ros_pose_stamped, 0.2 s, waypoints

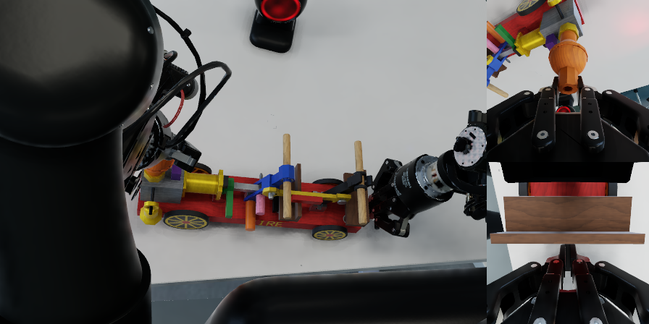R 294 -182 35, 3 26 -97, 99 -11 0, 8. L 343 166 216, 43 -26 -87, 53 85 1, 24. Camera 3 197 883, 41 -18 -89, -9 -98 16
right_pose: {position: {x: 0.2938, y: -0.1816, z: 0.0350}, orientation: {x: -0.740, y: -0.660, z: -0.097, w: 0.087}}
right_gripper: {position: 0.0082}
left_pose: {position: {x: 0.3426, y: 0.1663, z: 0.2161}, orientation: {x: 0.268, y: 0.928, z: -0.066, w: 0.250}}
left_gripper: {position: 0.0243}

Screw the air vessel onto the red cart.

right_pose: {position: {x: 0.2934, y: -0.1818, z: 0.0349}, orientation: {x: -0.739, y: -0.661, z: -0.097, w: 0.086}}
right_gripper: {position: 0.0000}
left_pose: {position: {x: 0.3404, y: 0.1653, z: 0.2152}, orientation: {x: 0.411, y: 0.874, z: -0.110, w: 0.234}}
left_gripper: {position: 0.0000}
